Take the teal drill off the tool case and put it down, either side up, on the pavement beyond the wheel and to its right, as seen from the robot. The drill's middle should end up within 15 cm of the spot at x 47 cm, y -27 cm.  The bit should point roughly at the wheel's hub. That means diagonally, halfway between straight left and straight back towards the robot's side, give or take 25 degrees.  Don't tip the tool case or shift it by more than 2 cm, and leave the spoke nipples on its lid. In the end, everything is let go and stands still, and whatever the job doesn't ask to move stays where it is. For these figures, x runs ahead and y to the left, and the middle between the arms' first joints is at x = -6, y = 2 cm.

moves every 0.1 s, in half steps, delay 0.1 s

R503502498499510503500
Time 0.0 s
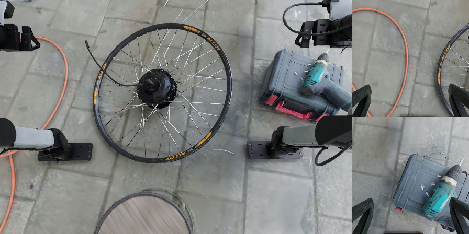C569 R604636362500589545600500500098 L382637361499590543600500502098

R509504496499522506500
R518508490498538511500
R524512486497548514500
R532514483499554516500
R538512478500558514500
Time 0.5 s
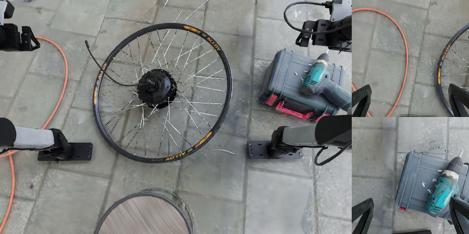C569 R607638360502591542598506482098 L382637361499590543600500502098

R542514476500560514500
R543516478500560514500
R543518478500560514500
R544520479502560513500
R543518478502560513500
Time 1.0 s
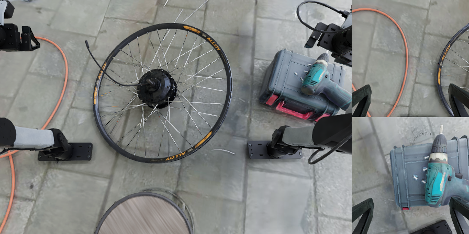C569 R615643356508593537584513447098 L382637361499590543600500502098

R543518478502560513500
R542516480502558513500
R540520480501558512500
R538520481501558512500
R536522482499558513500
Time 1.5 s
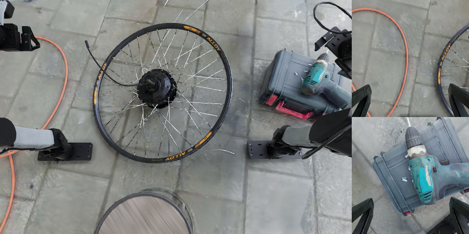C569 R622648352512594531559518421098 L382637361499590543600500502098

R536522482499560513500
R535524483499560513500
R533526484497560514500
R533524484496560515500
R531522486496560515500
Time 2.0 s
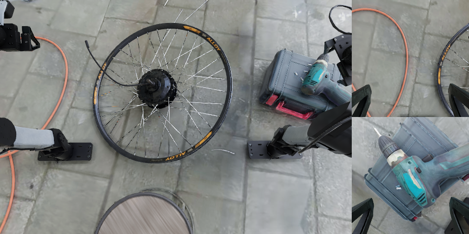C569 R627651349514595526530521407098 L382637361499590543600500502098

R529522485495560513500
R525520483495560513500
R522518482495560513500
R516514484495546511500
R513512484494546512500
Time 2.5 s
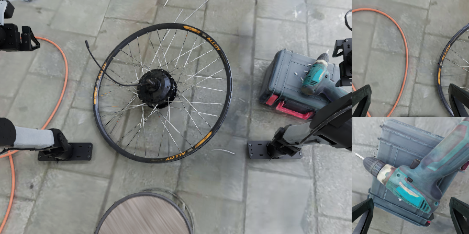C569 R632655347513597520494521402098 L382637361499590543600500502098

R512510482494548512500
R510508483492538510500
R509504484492542510500
R509502484494548512500
R511500485494554512500
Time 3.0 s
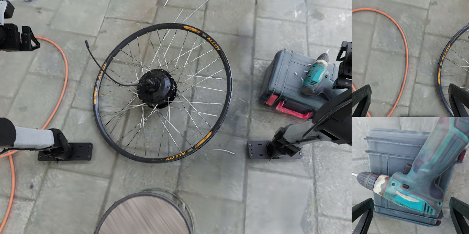C569 R634658346510598515467517407098 L382637361499590543600500502098

R510502483493558515500
R507500485493554515500
R503500486492550513500
R498498487494536509500
R496496488495522506500
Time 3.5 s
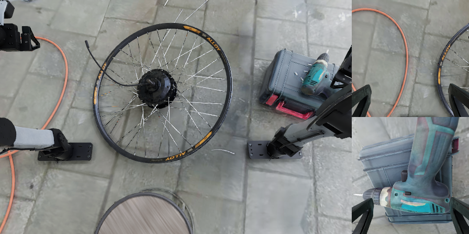C569 R636659345507599510440512421098 L382637361499590543600500502098

R496494488496512505500
R496494488495508503500
R498496489495506503500
R496496491495504503500
R496496491497504502500
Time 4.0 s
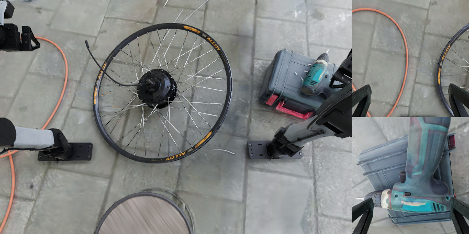C569 R636659345507599510437512423098 L382637361499590543600500502098

R496496491
R496496491
R496496491
R496496491
R497496492
R498496494
R499496496
hold
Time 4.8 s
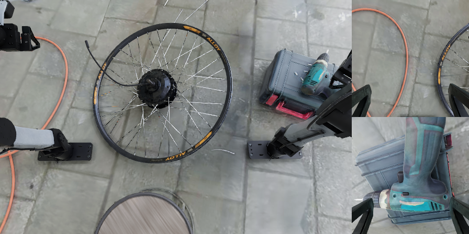C569 R636658344506599509436510424098 L382637361499590543600500502098

hold
hold
hold
hold
hold
hold
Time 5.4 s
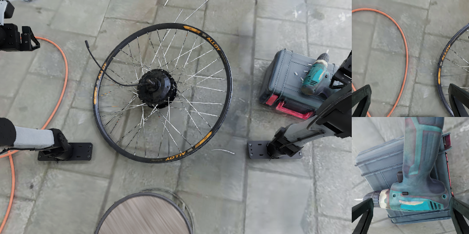C569 R636658344506599508436510424098 L382637361499590543600500502098

hold
R503512493495498503500
R504526488490498507500
R504548485484498511500
R500570486481494515500
R496586488485494513500
R499590496490494507500
R504574502498494501500
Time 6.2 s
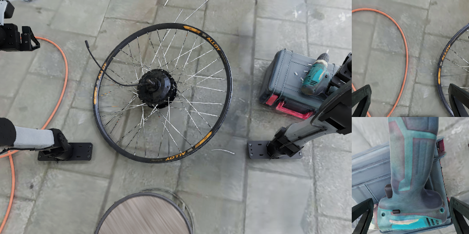C569 R636668341498600499434498425098 L382637361499590543600500502098

R507560507502494496500
R508542509504494495500
R507530507502494496500
R505518507502494496460
R501514502502494499460
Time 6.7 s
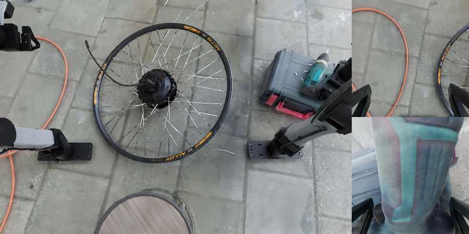C569 R636676341498600499435499424080 L382637361499590543600500502098

R499512498500496500460
R498510501500496500460
R497510502501496502460
R497510502501496502460
R497510502501496502460
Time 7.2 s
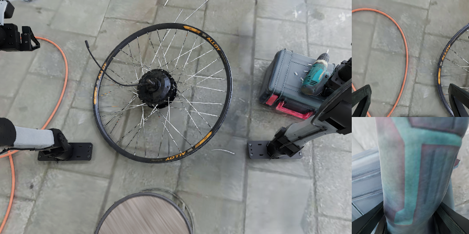C569 R636677341499600499435498424055 L382637361499590543600500502098

R497492502
R497472502
R497472502
R497474502
R497474502
R497474502
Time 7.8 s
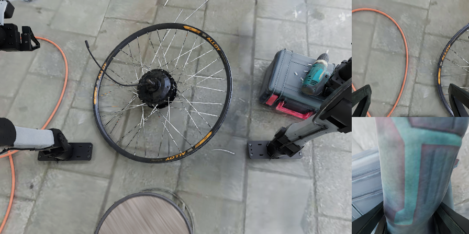C569 R637676341498600497435496424055 L382637361499590543600500502098

R497474502
R497474502
R497474502503496498490
R498476504505498497490
R502458506507498495490
R502436506507498495490
R503422508510498493490
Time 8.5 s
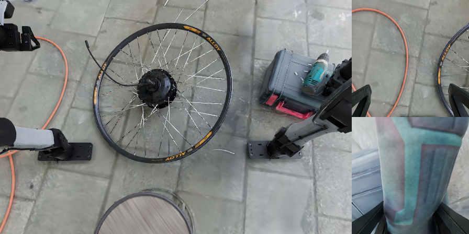C569 R636672340497600496436495424055 L382637361499590543600500502098

R502424506513498491490
R498446501512498492490
R493456497512498492490
R494464499512500492490
R498466504513500491490
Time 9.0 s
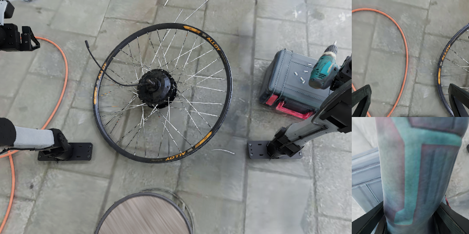C569 R636665341499600498436498423055 L382637361499590543600500502098

R500468507513500491490
R503472508513500491490
R503472508513500491490
R503474508513500491490
R503474508513500491490
R503474508513500491490
R503474508513500491490
R503474508513500491490
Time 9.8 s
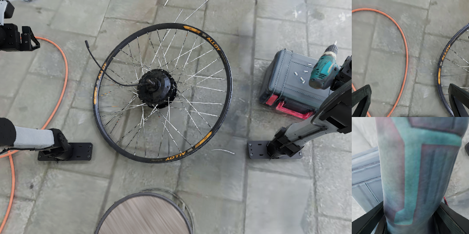C569 R636664340499600499436498423055 L382637361499590543600500502098

R503476508513500491490
R504482509510500493490
R504492509505500497490
R506500508
R506502508
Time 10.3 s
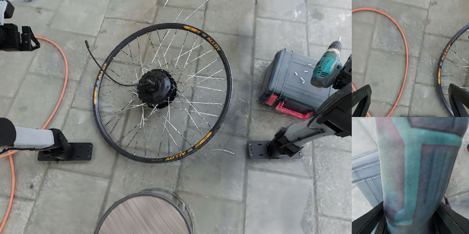C569 R636660340503600503436504423055 L382637361499590543600500502098

R504504509
R504504509
R506504508
R506504508
R506504508
R504504509
R504504509
R499500516503488498490
R494498523502478496490
R483496536502464496490
R474494550504454495490
R464496564502448496490
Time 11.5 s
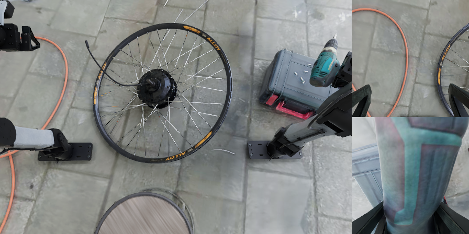C569 R633659344504600505447506415055 L382637361499590543600500502098

R458502573501446497490
R455508580499448498490
R453512583500454500490
R461512573500462500490
R462510575502464499490
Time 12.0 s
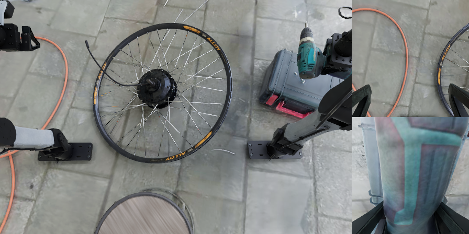C569 R623658356503600506478506403055 L382637361499590543600500502098

R459508577502464499490
R462508575502466499490
R456510577503464498490
R454512578503464498490
R458512573505466497490
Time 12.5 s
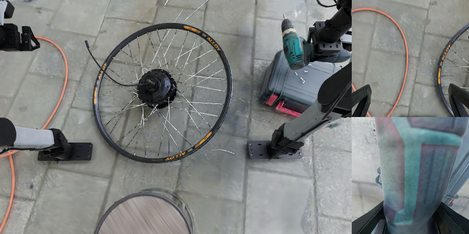C569 R615658368502600507498507400055 L382637361499590543600500502098

R454510578508464497490
R454510581508464497490
R459510577508466497490
R455510582509462496490
R452510582509460496490
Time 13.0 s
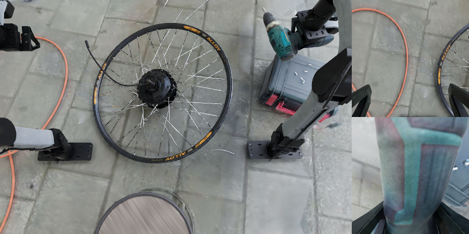C569 R606658380501599510521510403055 L382637361499590543600500502098

R455510575509464496490
R451508577511460495490
R450508579511458495490
R460508569509466496490
R458512573511462495490
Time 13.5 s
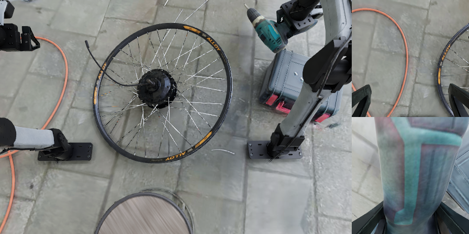C569 R597659393500599514544513411055 L382637361499590543600500502098

R454516573511456495490
R450520579512450492490
R445522582513444491490
R449528577513444491490
R452532572513442491490
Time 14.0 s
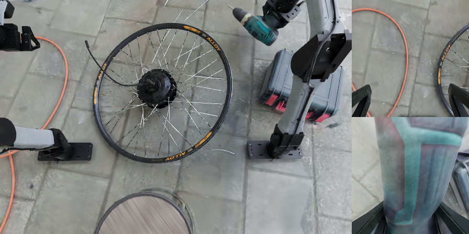C569 R589662404499598518567514427055 L382637361499590543600500502098

R459536567512444489490
R462538568515444490490
R463542569516442489490
R465546565516442489490
R467548562514442488490
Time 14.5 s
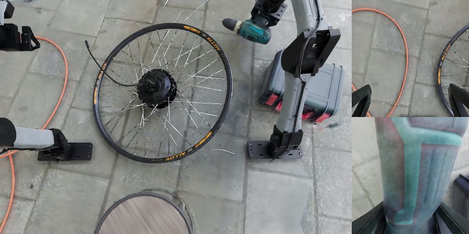C569 R582669412498598518588510454055 L382637361499590543600500502098

R471552557511442488490
R475556549508442487490
R479556544506440488490
R483550539506440488490
R486550532506440488490
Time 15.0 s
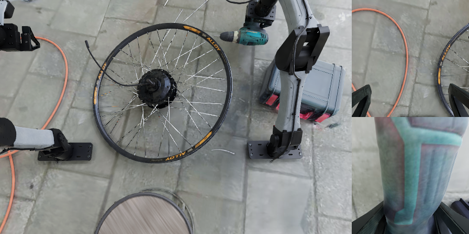C569 R579680417498599516599504490055 L382637361499590543600500502098

R487554526504440488490
R488562521499440488490
R487568516496440488490
R487574514495440489490
R488574511495438489490
